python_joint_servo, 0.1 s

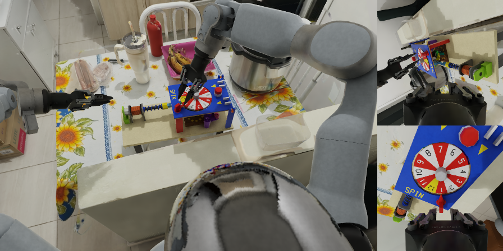R joints -124 -71 69 66 -105 -11 77, 525 -63 333, -23 46 -86, -89 -45 1, 29. L joints 110 59 -25 -81 31 -33 -66, 554 179 369, 18 -86 -47, 27 51 -82, 28. Camera 4 48 1019, 51 -13 -85, -25 -97 0
right.servo_j([-2.156, -1.245, 1.205, 1.157, -1.826, -0.188, 1.342])
right.gripper.move(0.029)
left.servo_j([1.927, 1.028, -0.428, -1.413, 0.548, -0.583, -1.155])
left.gripper.move(0.028)

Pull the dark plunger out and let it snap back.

right.servo_j([-2.123, -1.147, 1.204, 1.205, -1.814, -0.212, 1.298])
left.servo_j([1.959, 1.095, -0.435, -1.369, 0.605, -0.554, -1.199])
left.gripper.move(0.044)
